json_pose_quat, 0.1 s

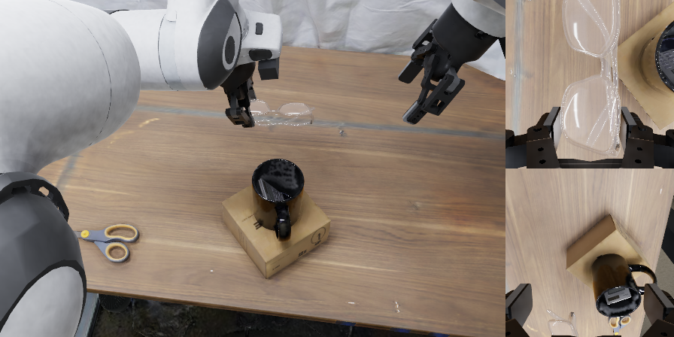R 538 -155 352, -7 33 -94, -100 1 8, 85. L 572 93 261, 15 -20 -97, -99 -5 -14, 43. Camera 23 24 878, 56 6 -82, 11 -99 0
{"right": {"position": [0.538, -0.155, 0.352], "rotation": [0.090, -0.687, 0.706, 0.147], "gripper": 0.085}, "left": {"position": [0.572, 0.093, 0.261], "rotation": [0.021, 0.715, -0.688, 0.122], "gripper": 0.043}}

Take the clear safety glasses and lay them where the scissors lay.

{"right": {"position": [0.562, -0.126, 0.342], "rotation": [0.102, -0.668, 0.701, 0.226]}, "left": {"position": [0.552, 0.044, 0.263], "rotation": [-0.005, 0.710, -0.694, 0.119], "gripper": 0.003}}
